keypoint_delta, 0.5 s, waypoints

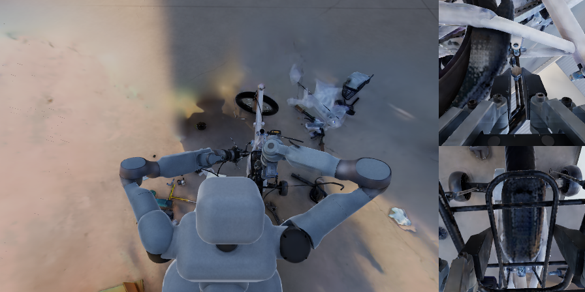R 238 1154 545, 2 99 17, -100 0 6, 60. L 175 1202 673, 79 49 37, -2 -58 82, 11. Camera 1565, 1 86 51, 100 -1 0

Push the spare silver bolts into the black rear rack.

R500500499459500504540500498 L508511511485520499483509518
